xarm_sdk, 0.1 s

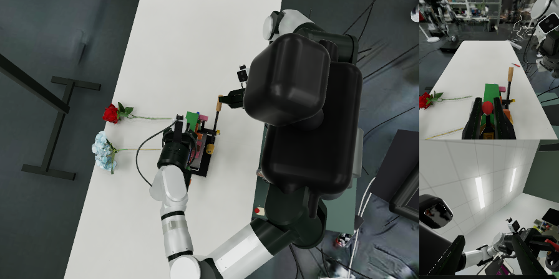R 194 -107 405, 61 37 70, 73 7 -68, 79. L 341 0 311, 4 -87 -49, -100 -4 0, 17. Camera 198 234 1250, 5 -22 -97, -98 -22 0
right.set_servo_cartesian([193.8, -107.2, 405.2, -43.9, -13.3, -72.2])
right.set_gripper_position(767)
left.set_servo_cartesian([341.0, -0.4, 310.8, -179.7, -60.4, -87.7])
left.set_gripper_position(164)

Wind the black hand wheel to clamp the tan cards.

right.set_servo_cartesian([193.8, -107.0, 405.1, -44.0, -13.3, -72.2])
right.set_gripper_position(769)
left.set_gripper_position(92)
